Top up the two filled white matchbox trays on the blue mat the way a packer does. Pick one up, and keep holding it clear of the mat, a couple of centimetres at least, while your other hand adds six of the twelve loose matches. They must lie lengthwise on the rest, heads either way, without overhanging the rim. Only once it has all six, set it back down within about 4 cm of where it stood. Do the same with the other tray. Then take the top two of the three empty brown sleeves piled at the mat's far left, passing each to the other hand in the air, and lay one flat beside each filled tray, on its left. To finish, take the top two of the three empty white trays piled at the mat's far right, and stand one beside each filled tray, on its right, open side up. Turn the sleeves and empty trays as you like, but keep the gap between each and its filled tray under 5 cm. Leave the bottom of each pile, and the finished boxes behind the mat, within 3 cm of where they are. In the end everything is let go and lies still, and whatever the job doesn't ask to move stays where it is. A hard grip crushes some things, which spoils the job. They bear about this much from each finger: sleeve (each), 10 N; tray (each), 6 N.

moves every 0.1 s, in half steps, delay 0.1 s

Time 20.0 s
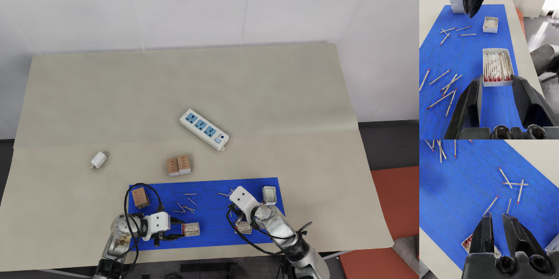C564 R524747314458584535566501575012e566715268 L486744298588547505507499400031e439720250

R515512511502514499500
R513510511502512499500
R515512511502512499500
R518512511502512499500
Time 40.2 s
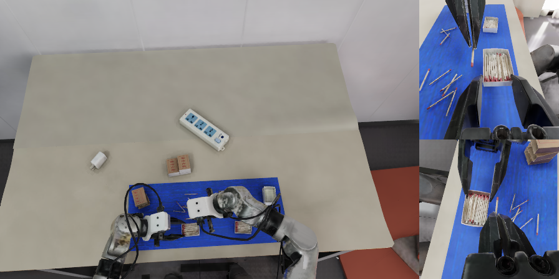C564 R491739306437577488475495597001e556699283 L486744298588547505507499400031e439720250

R496508468
R497508472
R498510477
R499512478
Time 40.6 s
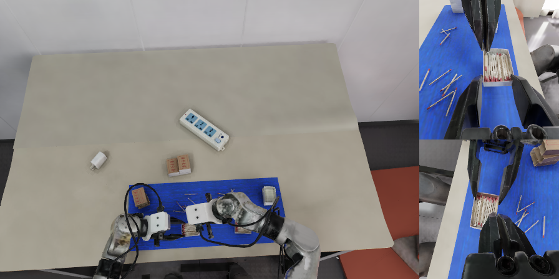C564 R490739302437577489475493596001e557700282 L486744298588547505507499400031e439720250

R500512480
R499512481
R500516483
R499518486
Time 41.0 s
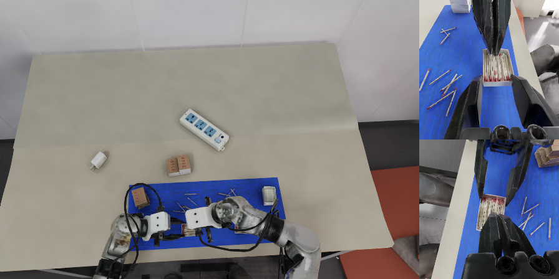C564 R490740300437577489475493597001e557701282 L486744298588547505507499400031e439720250

R499514488496502501514
R500508493497502500507
R498506491
R500506493
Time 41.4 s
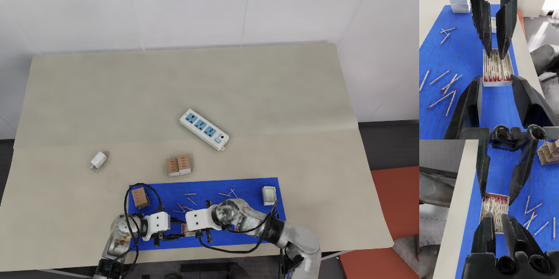C564 R490742300437577490476493597009e558702282 L486744298588547505507499400031e439720250

R500504493
R500504493
R499504496
R500502497
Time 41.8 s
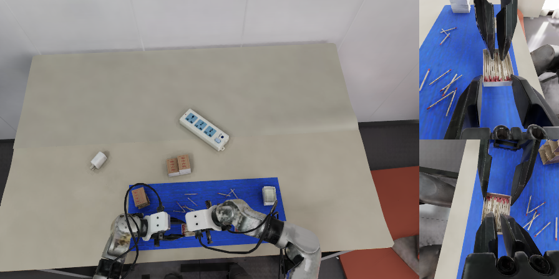C564 R490742299437577489476494597007e558702281 L486744298588547505507499400031e439720250

hold
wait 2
R506490505497510500500
R512482513497520500500
R517478520496532498500
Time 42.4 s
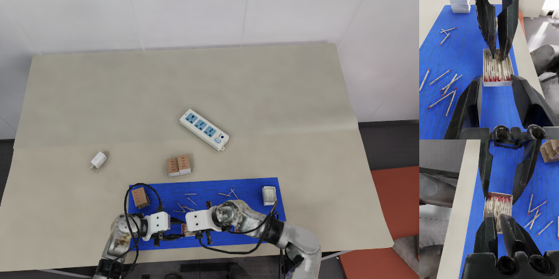C564 R491742299437577490479496598007e558702281 L486744298588547505507499400031e439720250

R519482523496540498500
R521488522493544498500
R524492522493546498500
R522494523493546498500
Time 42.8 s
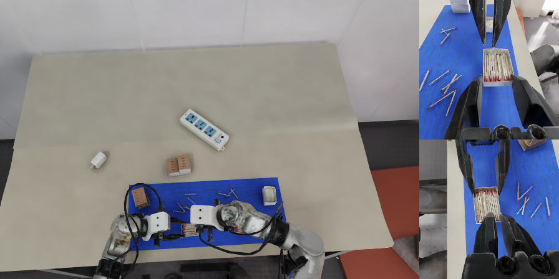C564 R494740302437578502502499600007e560702280 L486744298588547505507499400031e439720250

R523496525493546498500
R522496523493546498505
R521496522493546498505
R521496522493546498500
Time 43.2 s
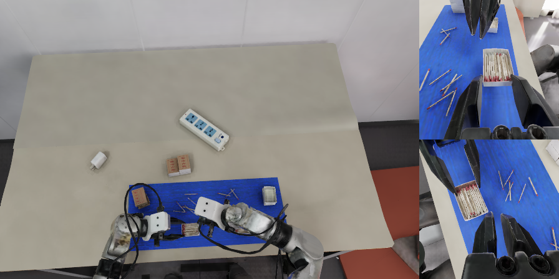C564 R498740306442580516530503596010e560705279 L486744298588547505507499400031e439720250

R522498523495544496500
R525500524494546495500
R525500524492546496500
R527502523492546496500e476522495
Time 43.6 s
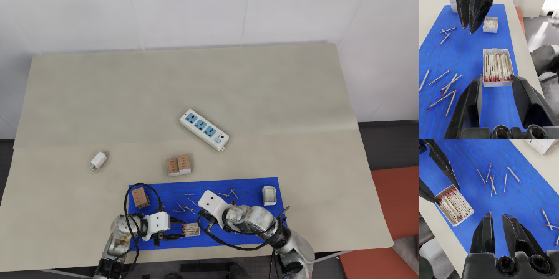C564 R501740309449581528554505584011e556711278 L486744298588547505507499400031e439720250

R527504523492544496500e481518494
R520506517490544497500
R521506519493546498500
R520506517492544496500e495506496
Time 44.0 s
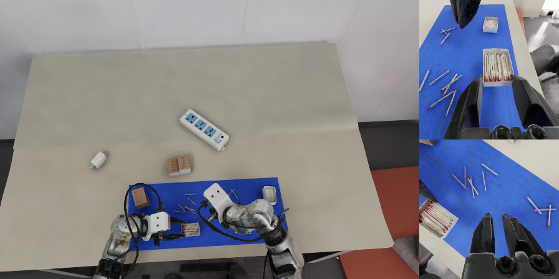C564 R505741313460584537576507565011e551715276 L486744298588547505507499400031e439720250

R520506517493542498500e506498501
R517508517490544497500
R512510516492544499500
R515510517492544499500
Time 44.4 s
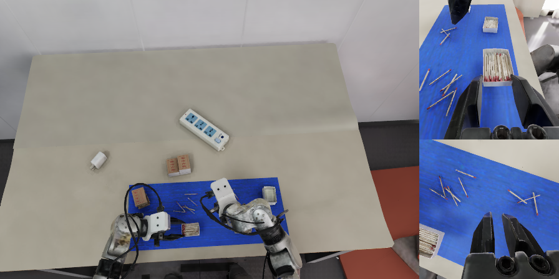C564 R510742317473586543590507542011e550716275 L486744298588547505507499400031e439720250

R515512517493544498500
R516510518493544498500
R517510520492546496500
R517512520492546496500
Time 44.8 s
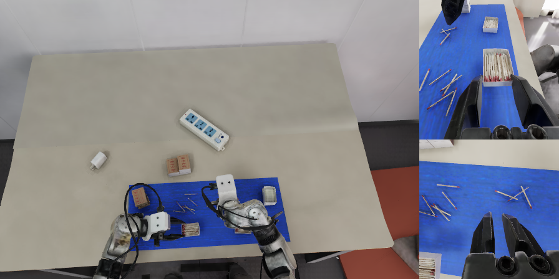C564 R512744320486588544598508516011e547718275 L486744298588547505507499400031e439720250

R518512521494546495500
R519512523496546495500
R519512523497546492500
R517512520497542492500
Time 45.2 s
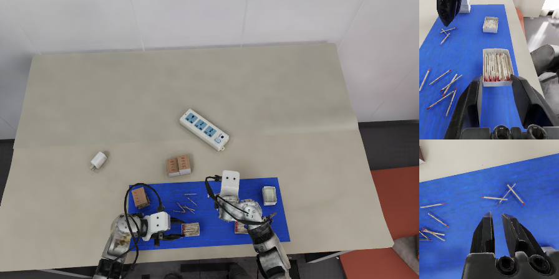C564 R515747322499591541599506488011e544718275 L486744298588547505507499400031e439720250

R513510518498536494500
R511510515499530496500
R508510514499528496500
R505510511498526494500
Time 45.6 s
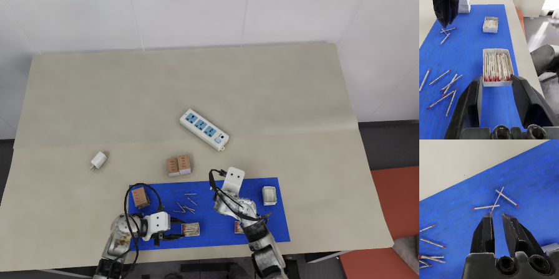C564 R518749325509592537594504467011e540718275 L486744298588547505507499400031e439720250

R504510509500526493500
R504506509501520494500
R503500508504512495500
R499496506505502496500
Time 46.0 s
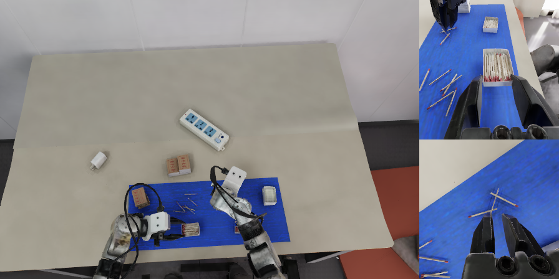C564 R518752325516593532588501453011e538717276 L486744298588547505507499400031e439720250

R499494506505498496500
R496494505505498496500
R495494504
R498496504
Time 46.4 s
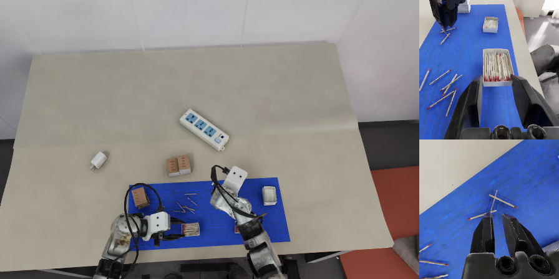C564 R519752326517593533588501452011e538717276 L486744298588547505507499400031e439720250

R497496502
R497496502
hold
hold
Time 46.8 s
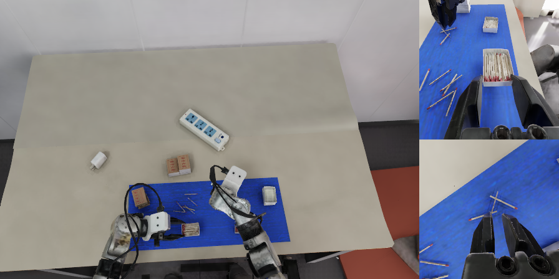C564 R519751326518592534588501452011e538717276 L486744298588547505507499400031e439720250

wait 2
R503508508
R505514514
R505516514
R507518510
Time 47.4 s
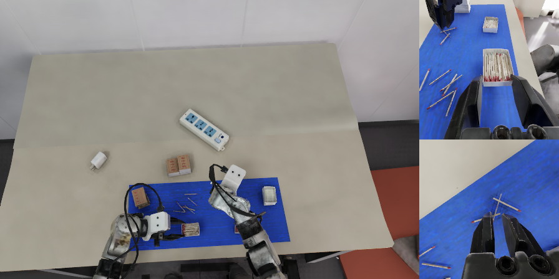C564 R518752327517592534588501453011e537716277 L486744298588547505507499400031e439720250

R508518507
R506514505
R506512501
R506512498
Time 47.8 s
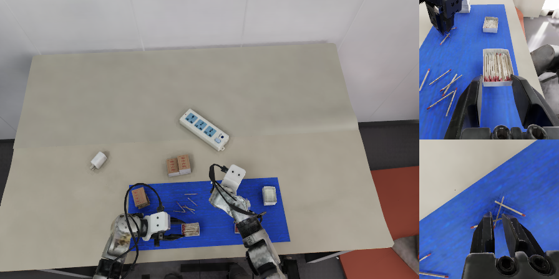C564 R518755328517592534588501453011e537716277 L486744298588547505507499400031e439720250

R505512496
R504512495497500500495
R504514495497502500495
R502514493497500500495
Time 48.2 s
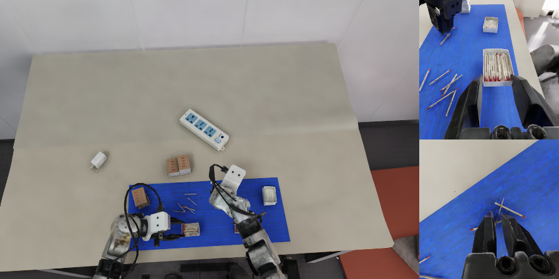C564 R519755329518592535588501453007e537716277 L486744298588547505507499400031e439720250

R502512493497500500495
R502512493
R502512493
R501512492
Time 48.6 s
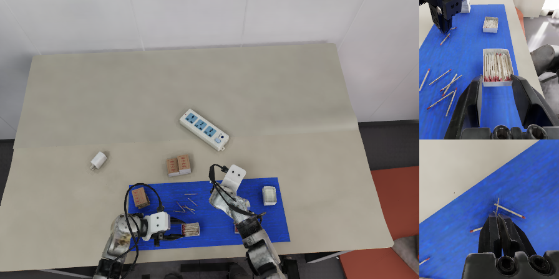C564 R519755329518592535588501452001e537716277 L486744298588547505507499400031e439720250

R501512492
R502512493496500501509
R502512493
R502512493
R502512493
R502512493
R502510493
R502510493
R500490493496496501500
R496468495498492501500
R493464490500476503500
R491462494502464503500
R488468491504456502500
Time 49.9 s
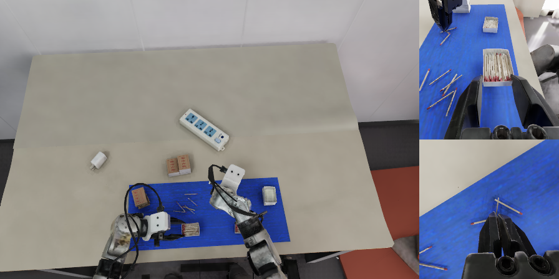C564 R518752328515592536592501460002e538716277 L486744298588547505507499400031e439720250

R483472490504454502500
R483474487505452504500
R482476489505452504500
R481476487505452504500
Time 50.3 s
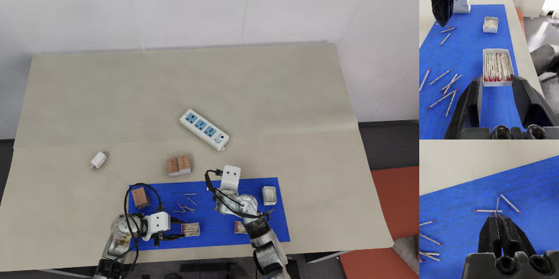C564 R516748326504591540599501486002e542716277 L486744298588547505507499400031e439720250

R479478485504452502500
R479478485505452504500e505496504
R478478487505452504500e505494504
R482478489507454502500
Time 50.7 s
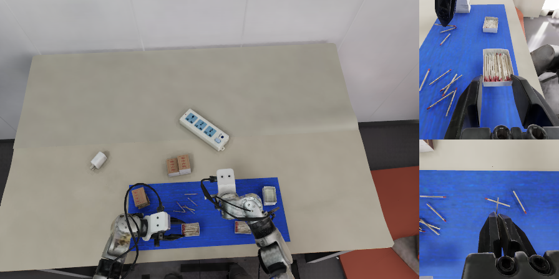C564 R513746323491591541599503515002e545715278 L486744298588547505507499400031e439720250

R487480489507456500500
R485480489507454502500
R483482487507454502500
R485484489506454501500
